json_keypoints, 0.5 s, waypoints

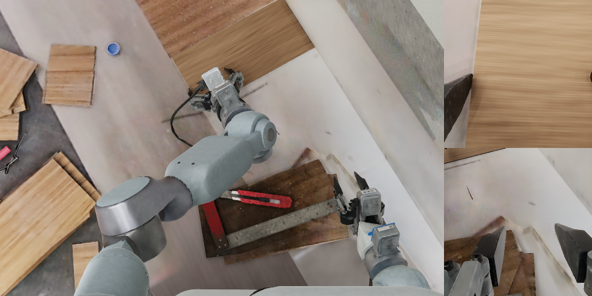R 304 -196 110, 79 17 -59, 21 -98 0, 46. L 562 113 6, 63 33 -70, 51 -86 5, 98. Camera 125 73 1330, 20 0 -98, 1 -100 0
{"right": {"points": [208.5, -216.5, 180.4, 296.7, -164.1, 110.1, 310.5, -228.2, 110.1]}, "left": {"points": [486.3, 73.8, 90.5, 591.6, 62.7, 9.0, 532.0, 163.9, 3.0]}}

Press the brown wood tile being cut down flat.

{"right": {"points": [208.7, -216.6, 180.5, 296.8, -164.1, 110.2, 310.6, -228.2, 110.2]}, "left": {"points": [464.3, 96.3, 133.5, 567.5, 78.6, 51.2, 516.7, 182.5, 46.5]}}
